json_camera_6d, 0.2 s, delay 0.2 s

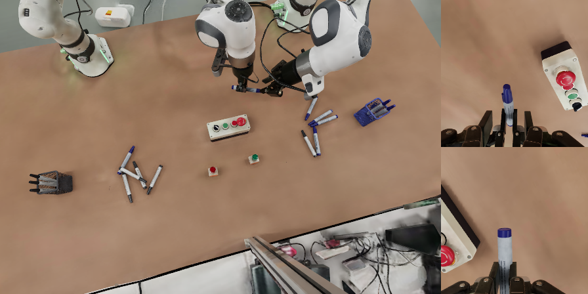R 94 -238 893, 13 30 94, 24 -93 27, 15. L 167 -230 839, -54 10 84, -24 93 -26, 40. Camera 951, 0 -27 -96
{"right": {"position": [0.094, -0.238, 0.893], "rotation": [-0.962, -0.189, 0.198, 0.238, -0.934, 0.265], "gripper": 0.015}, "left": {"position": [0.167, -0.230, 0.839], "rotation": [0.809, 0.344, 0.476, -0.242, 0.934, -0.264], "gripper": 0.040}}

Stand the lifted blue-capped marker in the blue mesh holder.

{"right": {"position": [0.092, -0.236, 0.891], "rotation": [-0.961, -0.192, 0.198, 0.241, -0.935, 0.262], "gripper": 0.000}, "left": {"position": [0.166, -0.230, 0.838], "rotation": [0.809, 0.346, 0.476, -0.242, 0.933, -0.266], "gripper": 0.040}}
